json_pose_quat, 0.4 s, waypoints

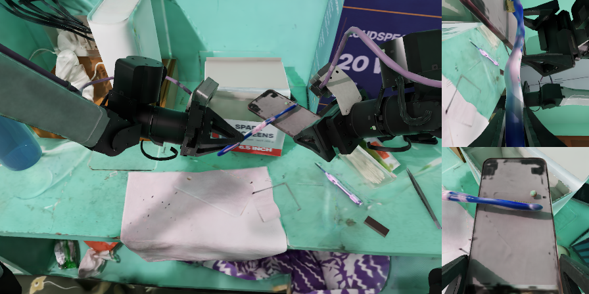R 295 -165 140, 50 53 -68, 72 -69 0, 77. L 264 -21 142, -5 -97 -25, -32 -22 92, 15. Camera -76 3 532, 64 0 -77, 0 -100 0
{"right": {"position": [0.295, -0.165, 0.140], "rotation": [0.158, -0.842, -0.361, -0.367], "gripper": 0.077}, "left": {"position": [0.264, -0.021, 0.142], "rotation": [0.608, 0.776, -0.145, 0.080], "gripper": 0.015}}

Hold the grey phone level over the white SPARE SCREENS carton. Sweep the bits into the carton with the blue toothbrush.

{"right": {"position": [0.292, -0.163, 0.139], "rotation": [0.162, -0.843, -0.362, -0.363], "gripper": 0.036}, "left": {"position": [0.265, -0.024, 0.141], "rotation": [0.607, 0.777, -0.147, 0.076], "gripper": 0.000}}
